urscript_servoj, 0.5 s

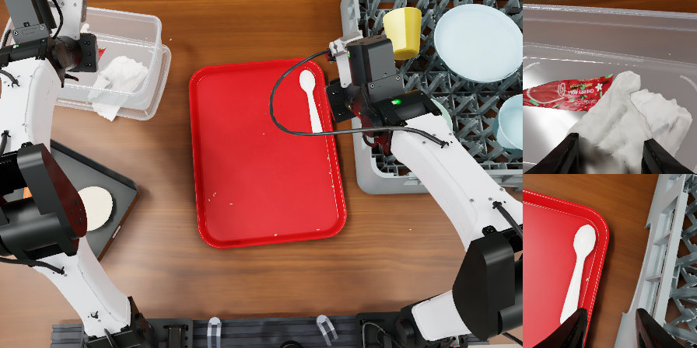R joints 17 96 71 -26 8 -6, 435 -143 163, 62 5 -78, 27 -95 15, 32. L joints 14 121 98 -29 6 16, 543 361 140, 62 4 -79, -5 -99 -9, 38. Camera 43 32 891, 30 -2 -95, -3 -100 1
servoj([0.2900, 1.6801, 1.2401, -0.4506, 0.1329, -0.0994]) # right
rq_move(167) # right
servoj([0.2395, 2.1074, 1.7114, -0.5070, 0.1027, 0.2777]) # left
rq_move(149) # left

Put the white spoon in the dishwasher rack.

servoj([0.3638, 1.7870, 1.1676, -0.3268, 0.1602, 0.1293]) # right
rq_move(168) # right
servoj([0.3212, 2.2315, 1.9391, -0.5470, 0.1705, 0.4209]) # left
rq_move(159) # left
